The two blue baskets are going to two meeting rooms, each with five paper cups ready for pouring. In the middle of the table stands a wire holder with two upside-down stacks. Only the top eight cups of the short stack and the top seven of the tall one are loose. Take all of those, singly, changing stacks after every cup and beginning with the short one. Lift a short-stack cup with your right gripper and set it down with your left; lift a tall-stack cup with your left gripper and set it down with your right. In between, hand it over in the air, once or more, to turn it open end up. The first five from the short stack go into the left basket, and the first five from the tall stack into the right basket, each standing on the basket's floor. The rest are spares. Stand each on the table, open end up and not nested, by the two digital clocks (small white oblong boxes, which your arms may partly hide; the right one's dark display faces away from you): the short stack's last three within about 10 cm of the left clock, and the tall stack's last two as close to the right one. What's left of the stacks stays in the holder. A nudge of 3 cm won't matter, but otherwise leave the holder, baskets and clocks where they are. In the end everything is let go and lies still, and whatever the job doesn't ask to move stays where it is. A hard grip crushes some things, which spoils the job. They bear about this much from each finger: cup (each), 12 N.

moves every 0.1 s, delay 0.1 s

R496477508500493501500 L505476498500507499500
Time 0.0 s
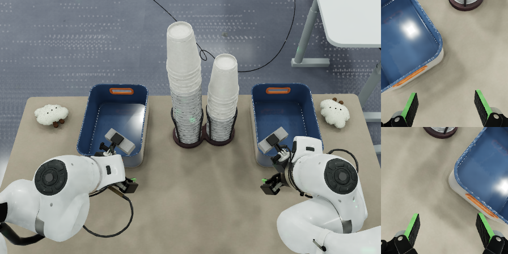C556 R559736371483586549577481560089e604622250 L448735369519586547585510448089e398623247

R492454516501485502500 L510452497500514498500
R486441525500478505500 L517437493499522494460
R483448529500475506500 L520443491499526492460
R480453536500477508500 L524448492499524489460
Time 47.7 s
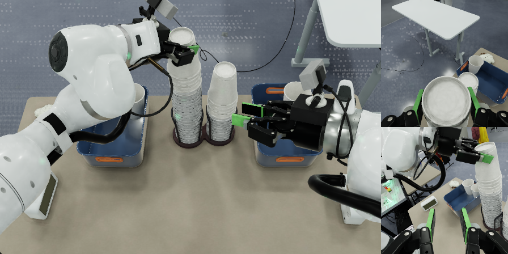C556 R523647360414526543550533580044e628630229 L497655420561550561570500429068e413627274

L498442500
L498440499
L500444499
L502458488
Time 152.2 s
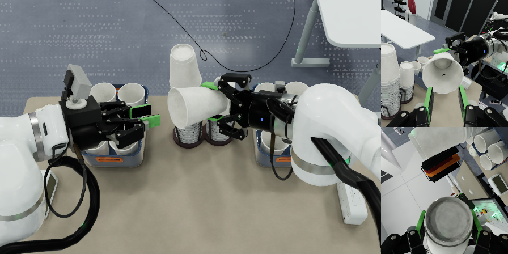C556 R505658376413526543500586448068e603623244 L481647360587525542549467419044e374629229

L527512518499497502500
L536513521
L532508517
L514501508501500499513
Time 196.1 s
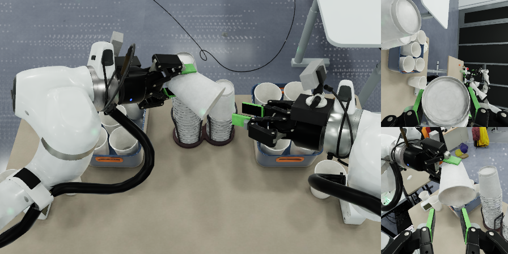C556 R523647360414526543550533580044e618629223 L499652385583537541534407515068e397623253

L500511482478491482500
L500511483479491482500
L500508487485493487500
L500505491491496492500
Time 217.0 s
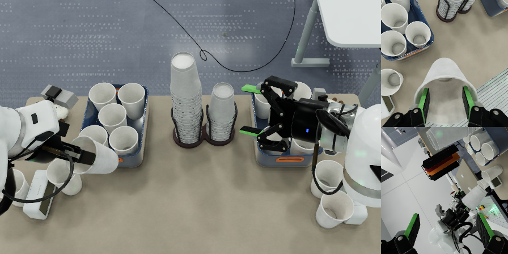C556 R523651366413526542500586448089e617627230 L436684353535590526589477460056e393629219

R505502502 L442534489485492518500
R503501501 L444533488486493516500
L446531489487493515500
L460523493491494512500
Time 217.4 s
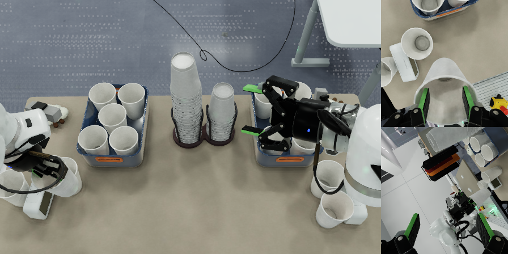C556 R524652366413526543500585448089e617627230 L412699348510599508596493474056e398627224

L473516494494496508500
L489506496497498504500e497499503
L495501498
hold
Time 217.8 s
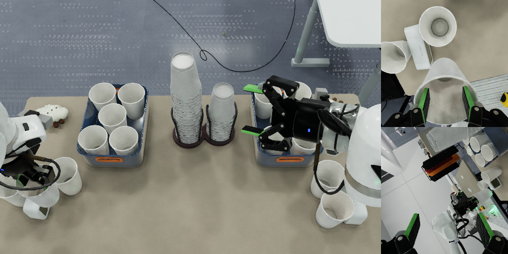C556 R524652366414526543500585448089e617627229 L403705346500600500598500479056e400626228

hold
L498500499
L498500499
L498500499
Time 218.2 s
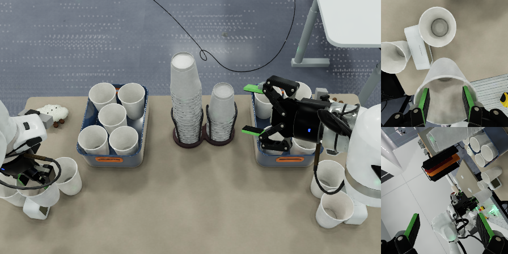C556 R525652366414526543500585448089e617627229 L403705347500600500598500479056e399626228

hold
hold
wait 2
L501516499500500499500
L502533499499500498500
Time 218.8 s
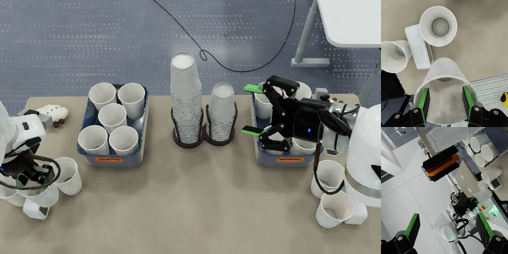C556 R525652366414526543500585448089e617627229 L403705346500600499598500479056e399625229

L502552501
L502557503
L502552502
L502546501
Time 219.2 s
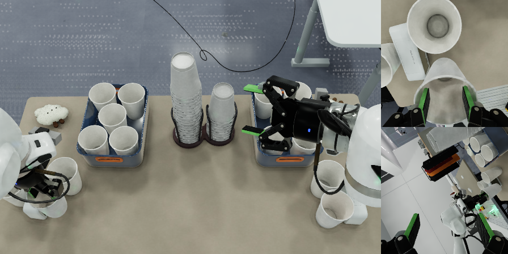C556 R525652366414526543500585448089e617627229 L403726346501600498598499479056e399624233

L501531502
L501522502
L501510502
L501505501
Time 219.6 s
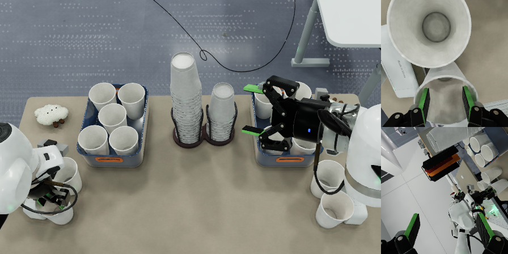C556 R525652366414526543500585448089e617627229 L403737346501600498598499479056e399623238

L501502501500500499488
L501501501500500499488
L501501501500500499490
hold
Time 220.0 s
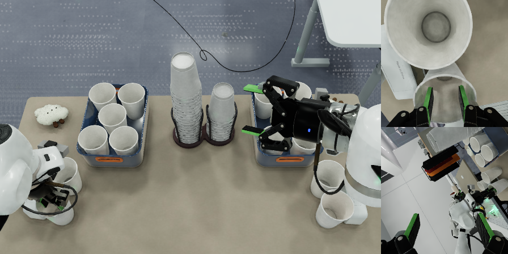C556 R525652366414526543500585448089e617627229 L403739346501600498598498479044e399623238

hold
L500500500
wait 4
L500481500
L500463500
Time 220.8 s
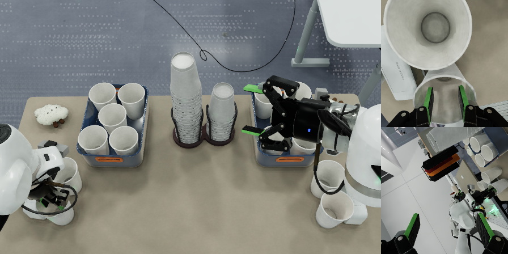C556 R525652366414526543500585448089e617627229 L403739346502600499598498479044e399623239

L500448499
L499450498
L499455499499500501540
L499456499499500501540
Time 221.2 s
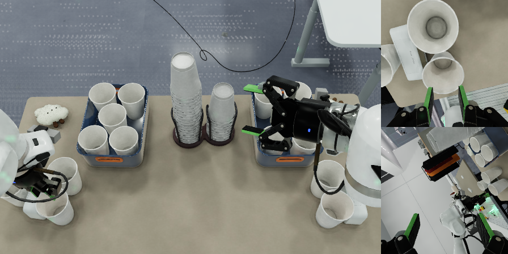C556 R525652366414526543500585448089e617627229 L404721346503600499598497479044e399625231

L499468499499499501540
L499479499500499501534
L499494500500500501525
L499498499500500501516
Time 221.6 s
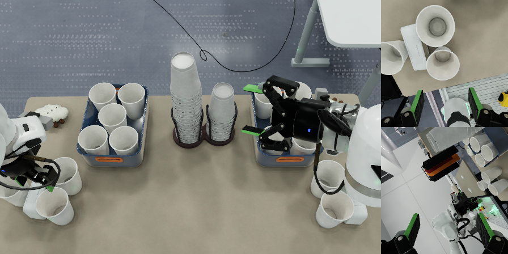C556 R525652366414526543500585448089e617627229 L404706346502600499598498479078e398625229

L499501499499500501507
hold
hold
hold
